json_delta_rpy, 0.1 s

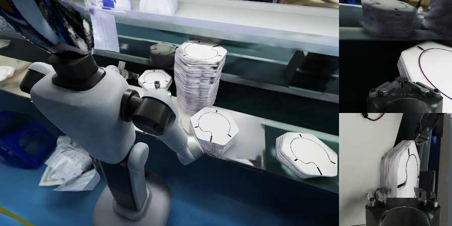R 567 36 53, 78 45 -44, 38 22 90, 70. L 684 216 19, 76 -32 -56, -28 -95 17, 0. Camera -290 -377 833, 62 23 -75, 34 -94 0

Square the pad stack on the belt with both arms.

{}
